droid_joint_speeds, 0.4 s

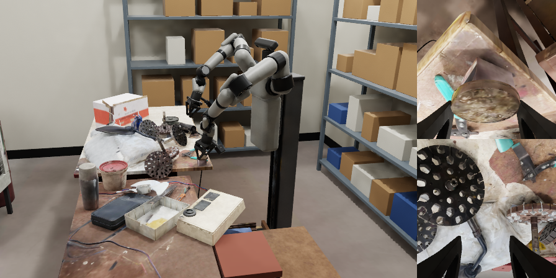R joints -55 109 -68 -140 -76 -34 -25, 299 -298 205, 38 0 -93, 0 100 0, 43. L joints -76 16 -105 -97 -82 -29 -25, 308 -57 49, 16 -24 -96, 82 57 0, 55. Camera 924 1694 820, -33 -88 -34, -94 35 0

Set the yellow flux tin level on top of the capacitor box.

[0.00, 0.00, 0.00, 0.00, 0.00, 0.00, 0.00, 0.51, 0.00, 0.00, 0.00, 0.00, 0.00, 0.00, 0.00, 0.77]
